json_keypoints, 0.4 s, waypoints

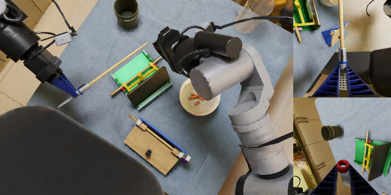R 406 53 213, 24 58 -78, -27 -73 -63, 24. L 179 181 200, -12 -89 -44, -31 -39 87, 16. Camera 167 -56 904, 14 9 -99, 52 -85 0
{"right": {"points": [377.3, -17.0, 306.7, 412.5, 68.7, 227.2, 400.3, 36.4, 199.4]}, "left": {"points": [193.4, 287.6, 253.4, 173.1, 174.1, 215.8, 184.1, 188.0, 184.8]}}

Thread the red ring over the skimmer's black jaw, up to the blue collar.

{"right": {"points": [384.1, -13.7, 316.2, 417.9, 67.6, 234.0, 413.3, 53.5, 220.6]}, "left": {"points": [192.8, 288.3, 253.9, 175.0, 177.9, 209.4, 181.2, 185.7, 192.1]}}
